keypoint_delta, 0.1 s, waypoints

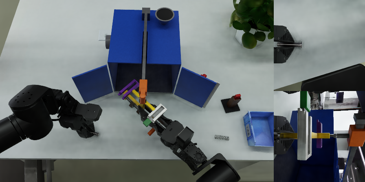R 10 771 332, -70 5 71, 72 0 70, 12. L -195 855 267, 20 98 -6, -27 0 -96, 10. Camera 871, -1 89 46, 100 1 0

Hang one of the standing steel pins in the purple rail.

R501500502507500506490500489 L498501500505500509499500489
